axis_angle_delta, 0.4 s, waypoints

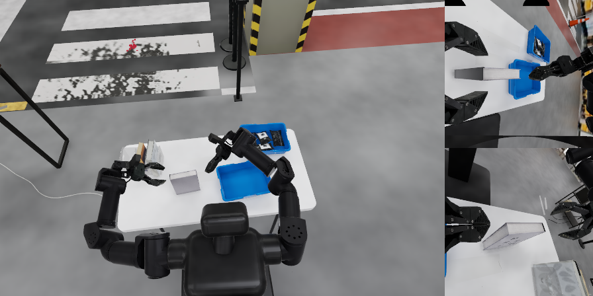R 488 64 224, -38 62 -69, 91 13 -39, 0. L 463 301 252, 12 -80 -59, -99 -14 -1, 74. Camera -168 0 1443, 55 -2 -84, -6 -100 -2

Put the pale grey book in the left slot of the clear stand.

left position: 0.1 -1.4 -1.3; rotation: -0.26 0.95 0.19 0.7; gripper: 7.5
